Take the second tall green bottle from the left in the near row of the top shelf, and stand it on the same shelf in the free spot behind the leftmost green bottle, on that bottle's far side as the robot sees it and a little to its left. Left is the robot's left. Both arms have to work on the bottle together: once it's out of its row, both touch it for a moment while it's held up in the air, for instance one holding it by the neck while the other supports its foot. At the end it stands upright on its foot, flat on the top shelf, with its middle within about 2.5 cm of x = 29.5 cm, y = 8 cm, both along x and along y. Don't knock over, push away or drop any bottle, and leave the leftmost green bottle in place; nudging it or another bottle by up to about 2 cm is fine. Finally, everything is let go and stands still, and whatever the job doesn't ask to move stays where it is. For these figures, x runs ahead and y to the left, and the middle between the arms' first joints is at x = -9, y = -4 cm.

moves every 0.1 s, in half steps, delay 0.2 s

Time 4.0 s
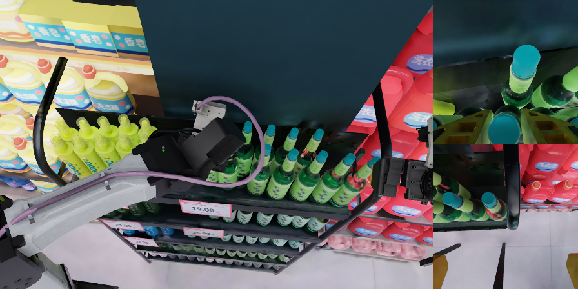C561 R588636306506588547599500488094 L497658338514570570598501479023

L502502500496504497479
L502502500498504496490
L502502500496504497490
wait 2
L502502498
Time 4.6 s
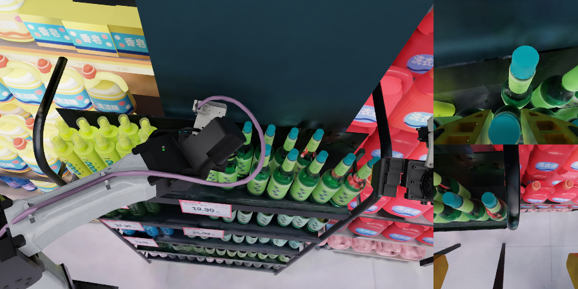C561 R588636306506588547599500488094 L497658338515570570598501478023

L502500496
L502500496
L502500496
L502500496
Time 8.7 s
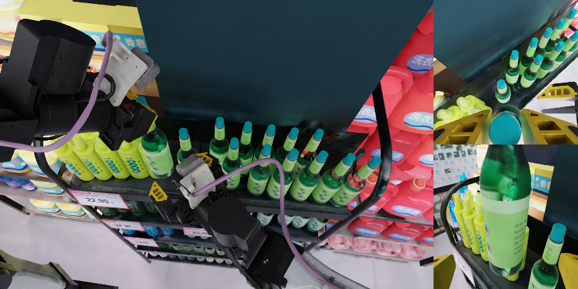C561 R480643313436518575576500565082 L473609325551571549571499429023

L502506502
L502508502
L502508502
R484502518500498500500 L502508502
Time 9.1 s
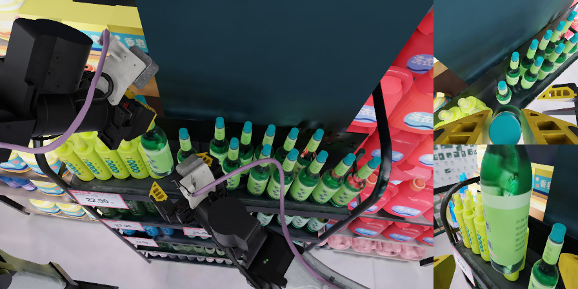C561 R480643313436518575576500565082 L472609325551570550571499429023

R466502538502498502500 L502508500
R449506561502498502489 L502506500
R442508572502498502489 L502506500
R455502558502498504489 L502504498
R468494538502498504494
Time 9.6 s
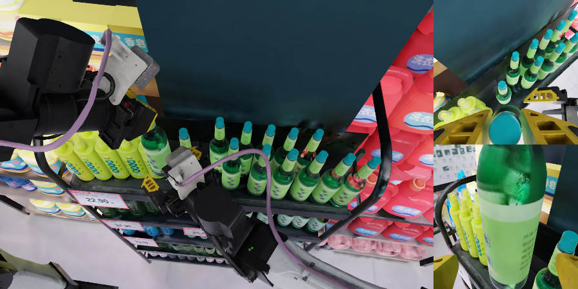C561 R474646319437519575577499564074 L473609325551570550571499429023

R486490516
R495486505
R498490502500498504471
R500494502500498504471
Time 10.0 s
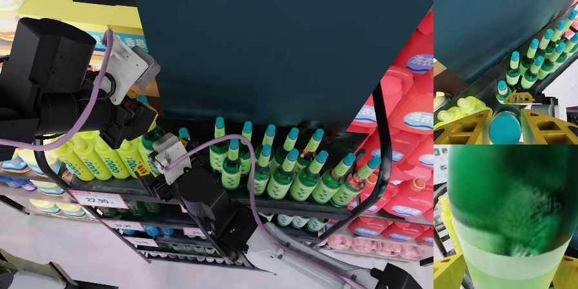C561 R469647325437520575577499564066 L473609325551570550571499429023

R500494502500498504484
R498492500500498504491
R498492500500498504491
R498492500500498504491
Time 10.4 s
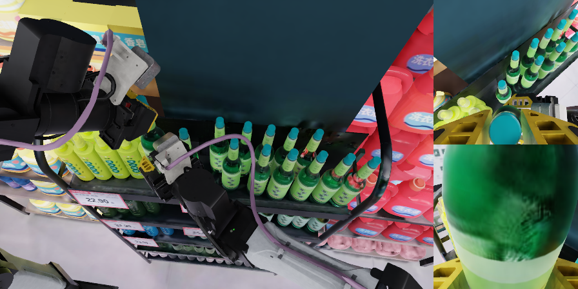C561 R470647325437519575577499564047 L473609325550571550571499430023

R498492500
R498492500
R498492500
R500494500
R500494500
R500492500
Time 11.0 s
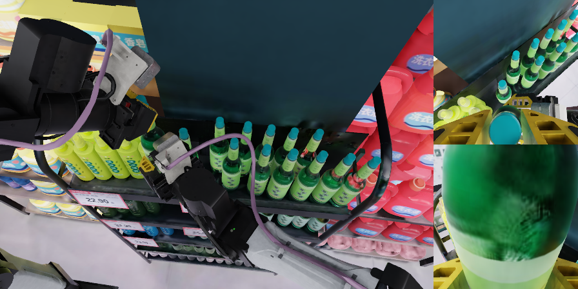C561 R469647325437519575576500565047 L473609325550571550571499430023

R500494500
R500494500
R500494500502500502526
R500494500502500502526
R500498500500500500518
R502510500
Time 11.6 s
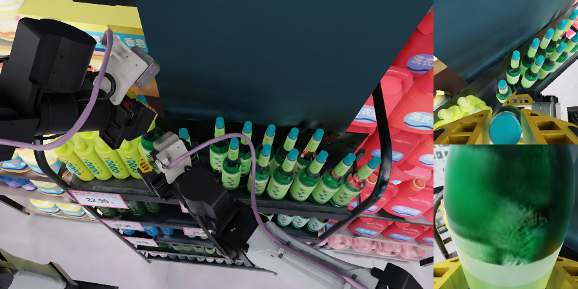C561 R469646325436517575576501565063 L472609325550571550571499430023

R504514500497502494500
R504512502497502494500
R520510481497502494500 L500498518500504500490
R534506462497502494500 L500498536500506500490
R566498433 L502494570503506496490
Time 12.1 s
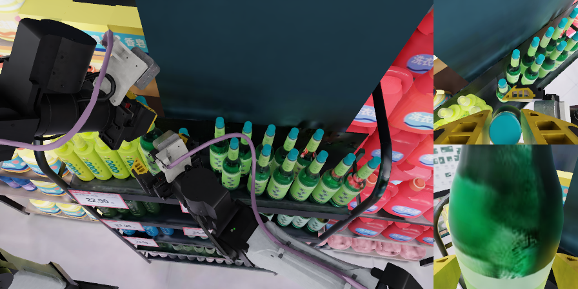C561 R469645325435516575576501565072 L472610325550571549571499430023

R592490412 L502490597505506493490
R610488414 L513494605509508491490
R618492425 L527496606513512488490
R626506446495502493500 L531532571511518491490
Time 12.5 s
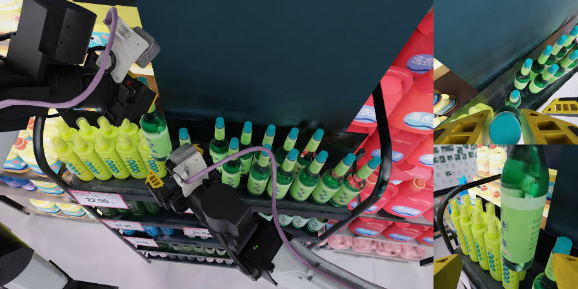C561 R479641316435515575576501566072 L472609337550570551572500430023

R630518458493502489500 L534554546511524491490
R631526466490500487500 L527574521509528491490
R624532463490496485500 L517564506513528490490
R603540465488492485500 L514546502518528486490
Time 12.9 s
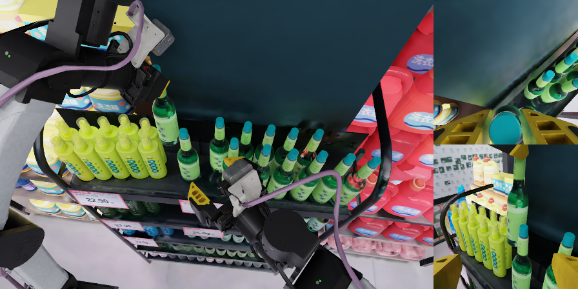C561 R501633308437510577578503563072 L475623350551573546568499426023

R580546466488490483500 L514540502520528483490
R545554472486488484500 L517546504518528484490
R525556477486486484500 L517556504516528486490
R504558483486488486500 L514554502513522488490
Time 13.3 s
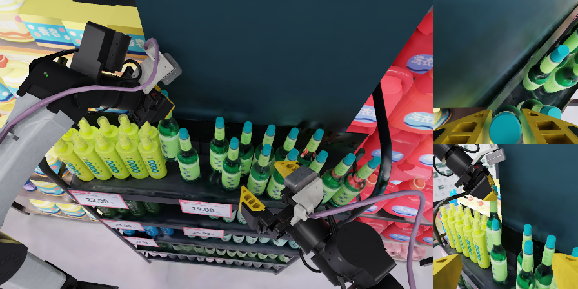C561 R521629304440508579580502560072 L475641350555574539559498419023

R497554488486490488500 L512546499511518489490
R493544491491492491500 L510522497510512487490
R495540495491494491500 L507508495510506487490
R496536497493496493500 L505494493508504487490
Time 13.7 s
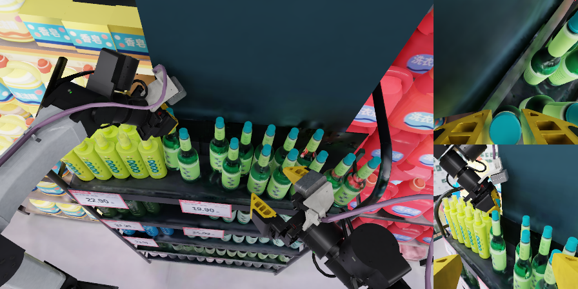C561 R523631302437512577578502563072 L476657351557575533552498415023

R498534496493498493500 L503500490503504492490
R498528498495498495500 L501500488499504494490
R500516498 L498500486497502494490
R500506500 L498500484495502495514
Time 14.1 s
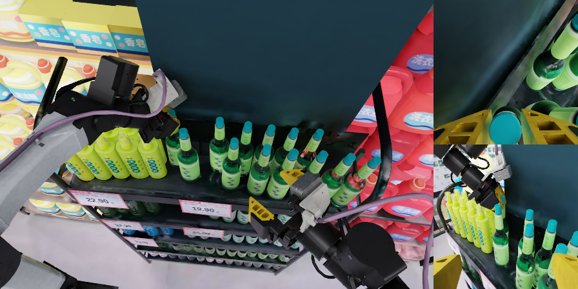C561 R523634301436515575576502564072 L477658352560571536551501414023

L498500484495502495513
L498500482496502497511
L495508478492502497500
L493514479490502499500
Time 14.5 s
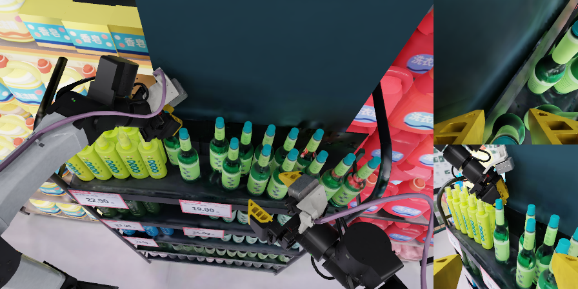C561 R523636301436517575576501565072 L477657352561569538551502414035

L494518485490502501500
L495516489490500503500
L497514490492500503500
L497512490494500503500
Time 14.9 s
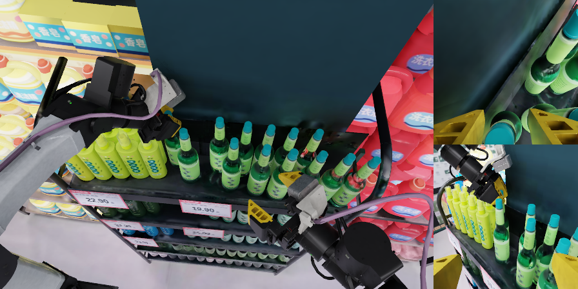C561 R523636301436517575576501565072 L477656351563569537550501414035

L497510494
L500506496
hold
L489488489496502500500
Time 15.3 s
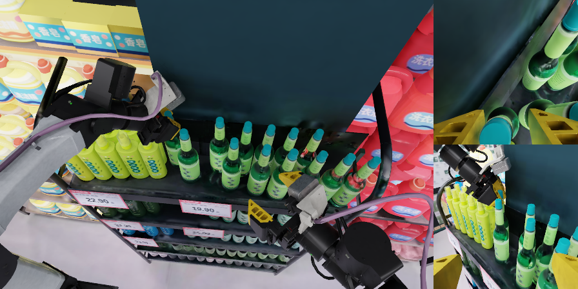C561 R523636301436517575576501565072 L477658350562570535550499413035

L479474478494504503500
L460438467
L447400460
L448384466508504497500
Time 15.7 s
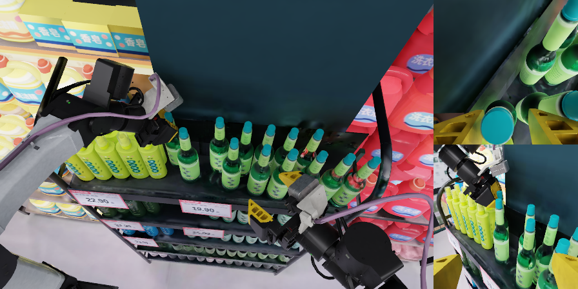C561 R523636301436517575576501565072 L474658348561573532550496414035

L454394469510504497500
L472434481506502499500
L483466490
L492484497
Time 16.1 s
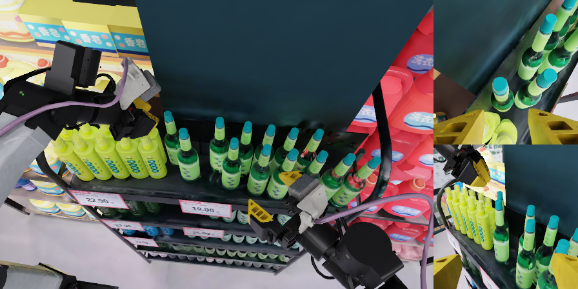C561 R523636301436516575576501565072 L467642344562570535551498414035

L495486505
L499488508
L499488510
L499486512506500499500
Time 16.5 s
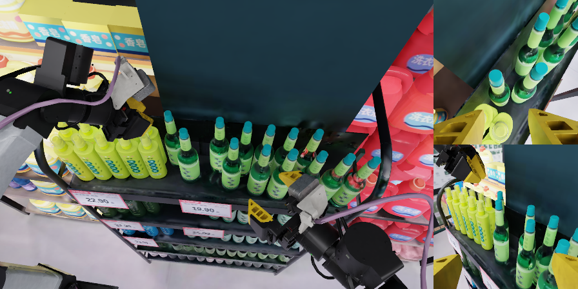C561 R523636301436516575576501565072 L465640342562571533550496414035

L501486512506500499500
L501490512506500499500
L501496510
L501502508
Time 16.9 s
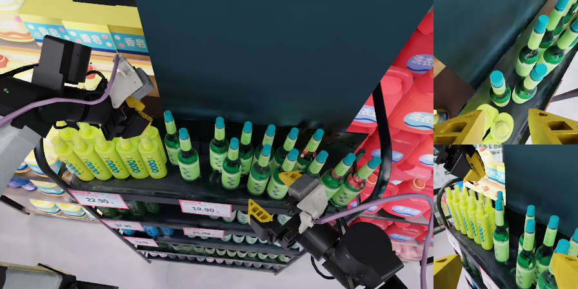C561 R523636301436516575576501565072 L465638342562571534550497414035

L501502508
L501500506
L501500506
L500498504
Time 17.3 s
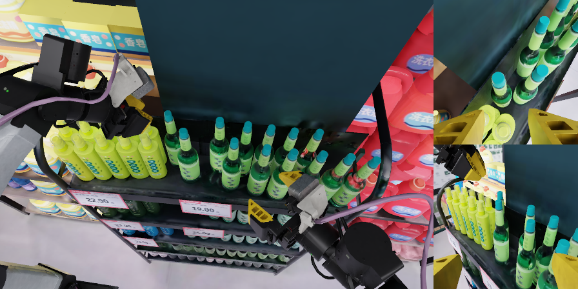C561 R523636301436516575576501565072 L465639342562571534550498414035

hold
hold
hold
hold
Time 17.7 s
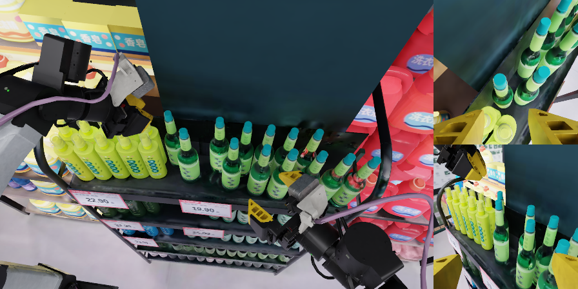C561 R523636301436516575576501565072 L465638343562570535550498414035

hold
hold
hold
hold
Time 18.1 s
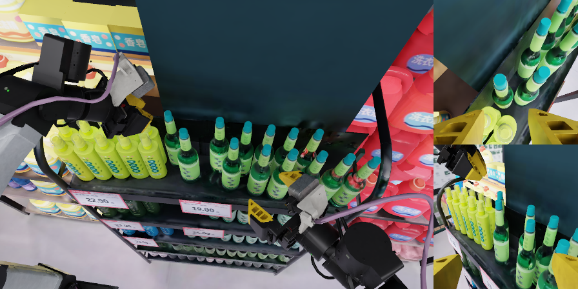C561 R523636301436516575576501565072 L465638343562570535550498414035

hold
hold
hold
hold
